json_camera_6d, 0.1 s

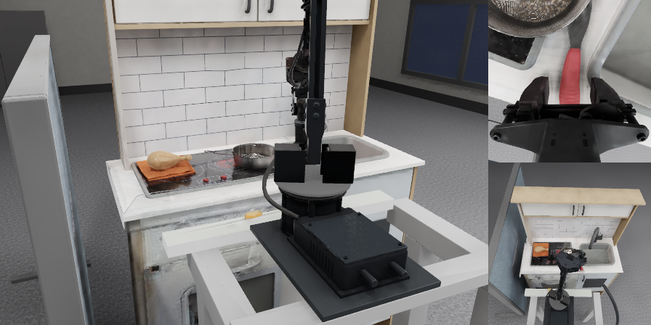R 121 4 861, 5 91 41, 65 -33 68, 46. Camera 391, 0 -93 -36
{"arm": {"position": [0.121, 0.004, 0.861], "rotation": [-0.755, -0.234, 0.613, 0.655, -0.334, 0.678], "gripper": 0.046}}

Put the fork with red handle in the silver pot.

{"arm": {"position": [0.122, 0.004, 0.861], "rotation": [-0.754, -0.232, 0.614, 0.655, -0.335, 0.677], "gripper": 0.041}}
